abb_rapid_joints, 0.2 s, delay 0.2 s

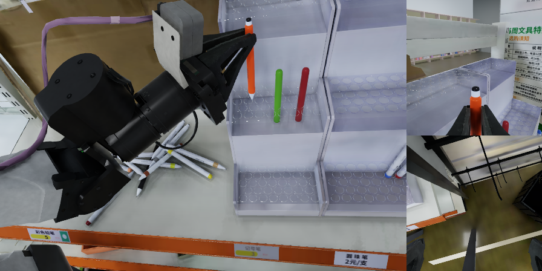R joints -13 75 91 -80 -6 -10, 275 -353 302, 45 1 -89, -1 -100 -2, 90. L joints -27 69 28 50 6 -1, 335 116 311, 82 -54 16, -55 -83 0, 9. Camera 57 6 550, 47 35 -81, 37 -91 -18
T_ROB_R: MoveAbsJ [-12.7,75.3,90.8,-79.7,-6.4,-10.4], vmax, fine, tool0;
T_ROB_R: g_MoveTo 89.6;
T_ROB_L: MoveAbsJ [-27.4,68.8,27.8,50.2,5.6,-1.3], vmax, fine, tool0;
T_ROB_L: g_MoveTo 8.8;

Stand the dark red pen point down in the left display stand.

T_ROB_L: MoveAbsJ [-28.1,70.4,26.2,53.0,5.1,-1.4], vmax, fine, tool0;
T_ROB_L: g_MoveTo 0.0;
